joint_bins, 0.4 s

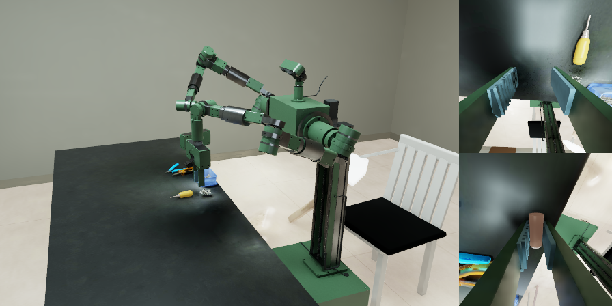R joints 31 72 -41 -96 120 61 131, 418 -258 14, 0 0 -100, -95 -30 0, 16. L joints -26 73 13 -81 -115 90 -65, 535 209 113, -1 1 -100, 7 -100 -1, 44. Camera 946 1677 785, -32 -88 -34, -94 34 0

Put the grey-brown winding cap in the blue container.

132 128 133 136 135 138 120 0 128 128 128 128 128 128 128 130
